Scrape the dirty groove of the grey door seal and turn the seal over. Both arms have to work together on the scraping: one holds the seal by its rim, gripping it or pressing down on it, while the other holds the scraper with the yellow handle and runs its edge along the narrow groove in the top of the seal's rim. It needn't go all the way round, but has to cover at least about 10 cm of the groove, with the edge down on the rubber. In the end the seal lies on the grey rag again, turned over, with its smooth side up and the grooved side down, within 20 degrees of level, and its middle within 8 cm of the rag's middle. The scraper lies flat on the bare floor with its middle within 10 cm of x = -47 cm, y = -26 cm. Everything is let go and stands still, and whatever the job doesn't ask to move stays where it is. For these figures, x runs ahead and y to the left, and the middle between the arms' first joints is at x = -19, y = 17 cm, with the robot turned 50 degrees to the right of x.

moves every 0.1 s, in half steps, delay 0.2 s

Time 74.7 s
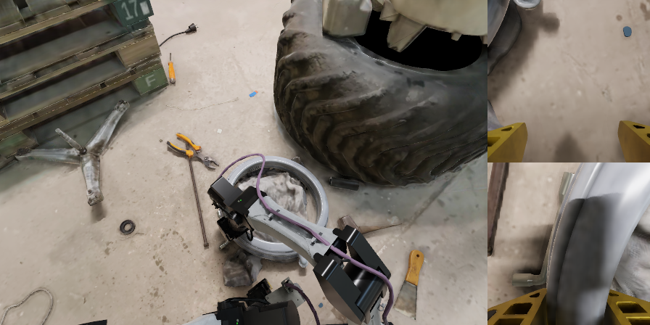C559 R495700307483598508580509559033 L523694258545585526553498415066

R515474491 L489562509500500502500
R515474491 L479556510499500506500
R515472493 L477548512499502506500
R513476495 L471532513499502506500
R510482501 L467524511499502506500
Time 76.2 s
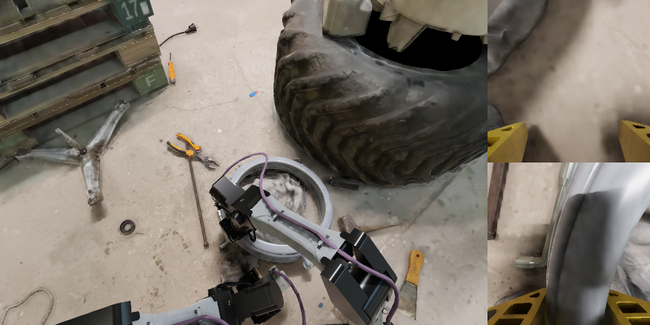C559 R497697305484599506581509558033 L516707266544586527553499415066

R498498504 L467504509498498504500
L465506511498496504500
L469506507497496506500
L472508503499498506500
L472508499499498506500
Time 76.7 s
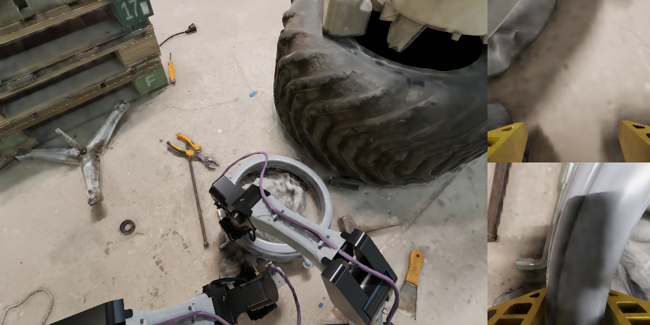C559 R496696306484599507581509558033 L514706268545585527553498415066

L474508499499498506500
L474508499499498506500
L474508499499498506500
L476508500499498506500
L480508500499498506500
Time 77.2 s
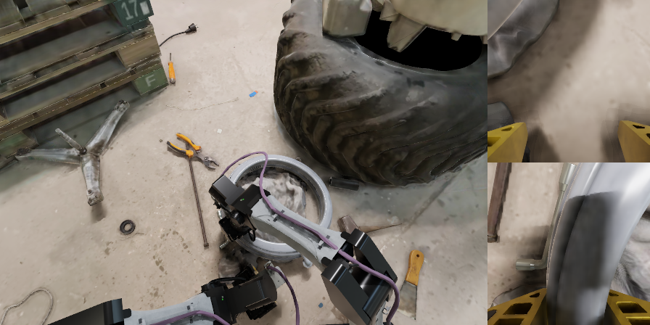C559 R496696306484598507580509559033 L513706268545585527553498416066

L484510498497498506500
L488510499497498506500
L488508499497498506500
L488508499497498506500
L490508499
L492508499
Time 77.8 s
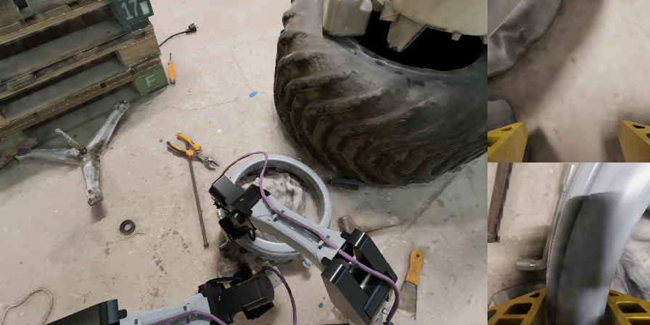C559 R496696306484598507580509559033 L512706268545585527554499416066

L494508499
L494506499
L494506499
L494506499
L494506499
L496506500
L496506500
L496506498
L496506498
L496506498
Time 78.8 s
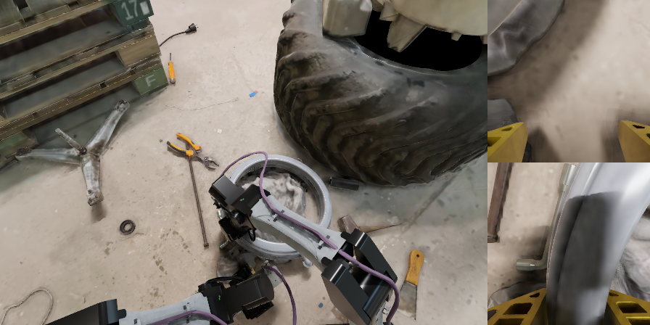C559 R496696306484598507580509559033 L512706269544586527554499416066

L496506498
L496506498
L496506498
L498506498
R500506498 L501488486
R500512498 L506472477
R500518498 L506446462
R502522496 L509422453
R507524493 L518420460503504490500
R509528491 L529396473506504480500
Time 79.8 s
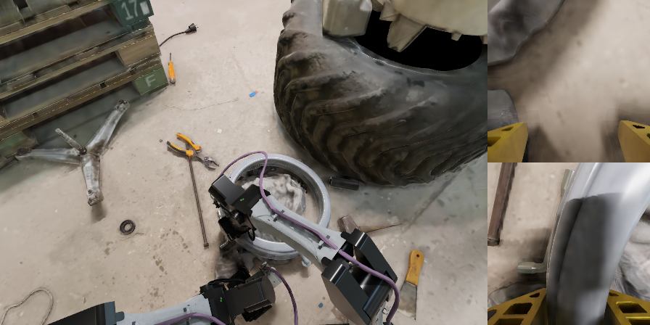C559 R495696307482598508580509559033 L507706264534590525556502417066

R511532487496502496490 L532378481508504475500
R511532487496502496490 L532364479509504471500
R511530489496502496514 L524362478509508469500
R511524489496502496500 L510370477509512469500
R507522489494500497500 L496376478509514473500
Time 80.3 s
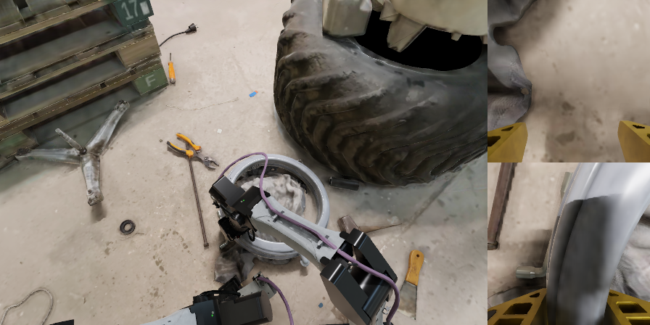C559 R496698307482598510580509559036 L502694259532591525557503418066

R506528478488500499507 L484386478509520471500
R503536474484500498507 L474400479509526471500
R503536472484500498500 L478416482509528473500
R504534476484500498508 L470432481508532475500
R502530478486500499508 L466440483506536475500
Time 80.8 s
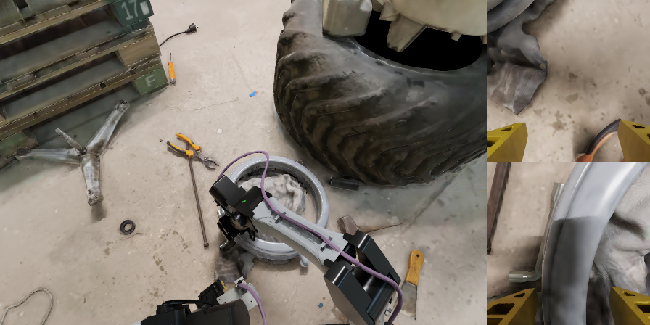C559 R496696309484598514581505559052 L492681255537590525553502415066

R501524486490500499505 L483446486506530475500
R505490488492500497500 L489444487507532473500
R509456493 L491444487509534471500
R511422495 L501450490509528473500
R510396499 L519450492509524473500
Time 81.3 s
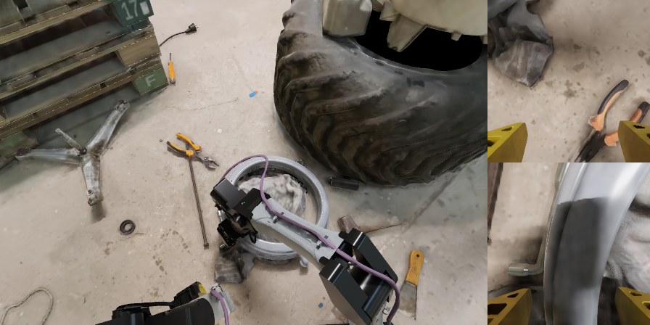C559 R497699305485599507580508559060 L478677253541589520542501409066

R512392497 L539456494508520475500
R533390495 L542458498509516473500
R551394495 L544454500509514471500
R565396496 L546454500509512471500
R552416499 L544454502509510471500
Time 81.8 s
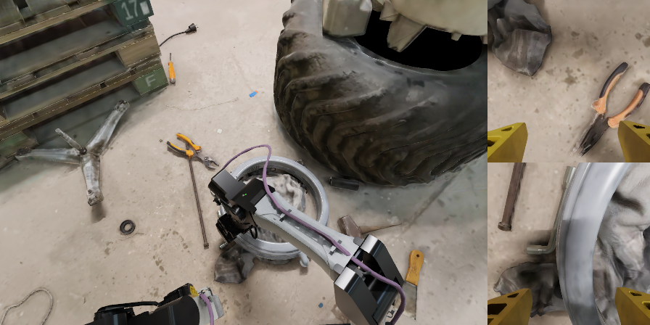C559 R499685305484599507580509559060 L475676252542589517537501407066

R559424498506498503500 L542460506506508475500
R567432494506496503500 L533468507506504480500
R583430496508496503500 L528474505506502484500
R569442495506496501500 L520480506503500488500
R571452491504494500500 L514484505503498492500
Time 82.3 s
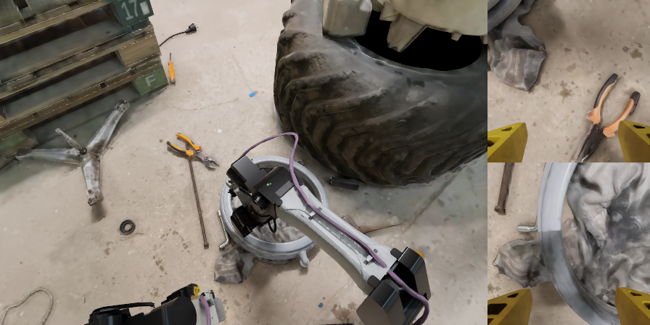C559 R511673306483598508582509557060 L479673252550585517533500405066

R575460489502494498500 L506490503
R589460491504494500500 L502496500
R575460493504494500500
R573460489506492501500 L496502502
R573462489504492500500 L496502500
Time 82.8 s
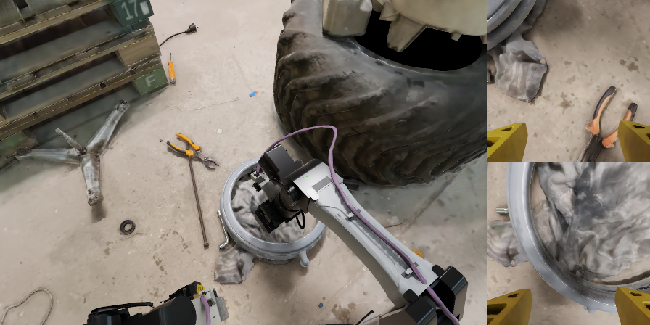C559 R524668306484598508582509556060 L481671253554582518533500405066

R584462488504492500500
R589458491504494500500
R580462486504492500500 L498504500
R566468484504490500500
R550472483504490500500
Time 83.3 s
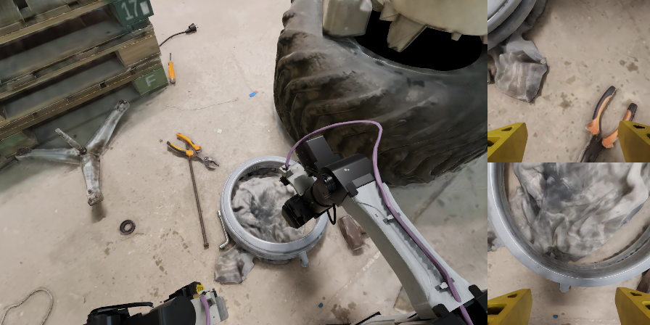C559 R539663307484598510583508556060 L481671253554582519533500406066

R540474484504490500500
R534476485502492500500
R529476487502492502500
R525476486504494502500
R523474488506494503500
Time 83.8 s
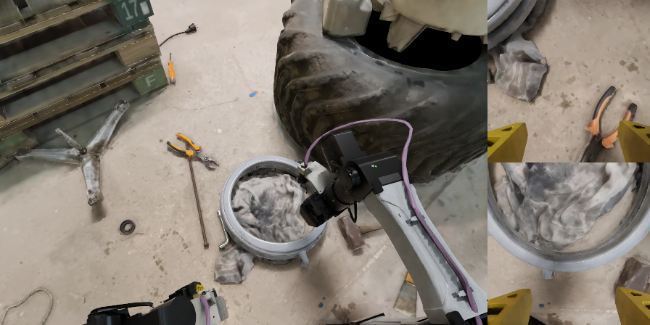C559 R549661307483598510582508557060 L481671253554582519533500406066

R521472490506496501500
R521472490506496501500
R519472492506496501500
R515472491508496503500
R509472493508496503500
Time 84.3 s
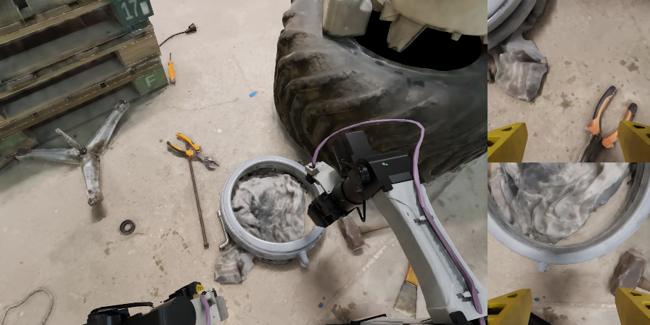C559 R553661307483598509581509558060 L481671253554582519533500406066

R505472492508496503500
R503474492508496501500
R503474494508498501500
R503474494506498501500
R503476494506498501500
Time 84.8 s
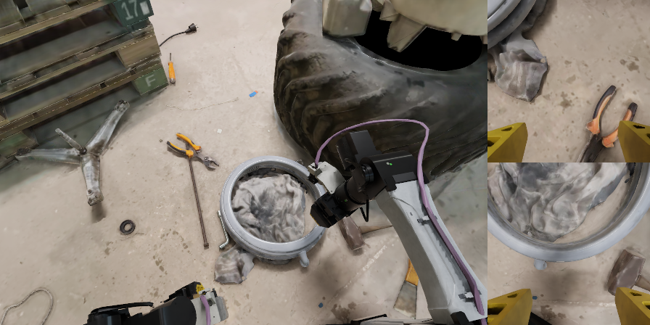C559 R554660306483598509581509558060 L480671253554582519533500406066

R502484498
R502496498
hold
hold
hold
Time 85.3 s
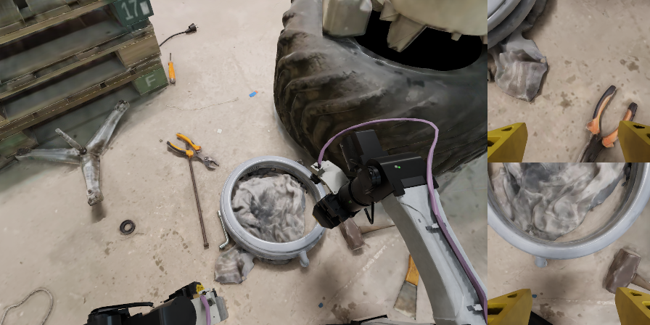C559 R554657306482598512580507559060 L480671253554582519533500406066

hold
hold
hold
hold
hold
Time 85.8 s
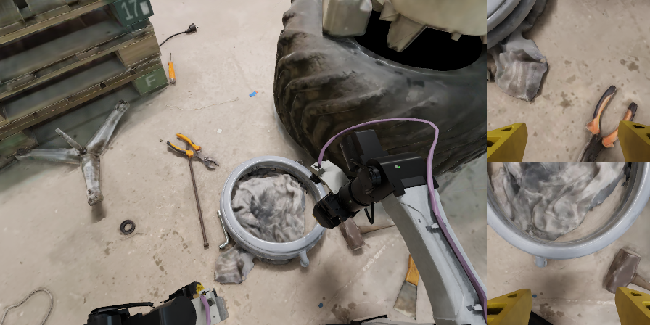C559 R554657306482598512580507559060 L480671253554582519533500406066

hold
hold
hold
hold
hold
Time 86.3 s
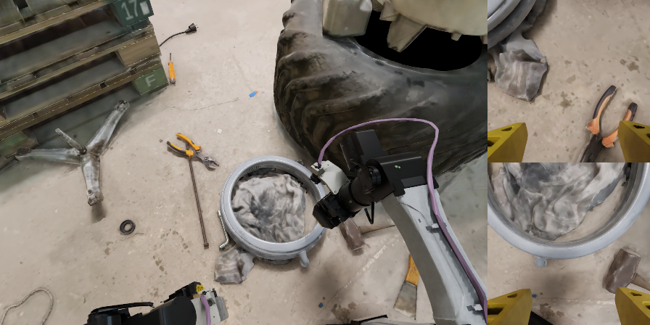C559 R554657306482598512580507559060 L480671253554582519533500406066

done
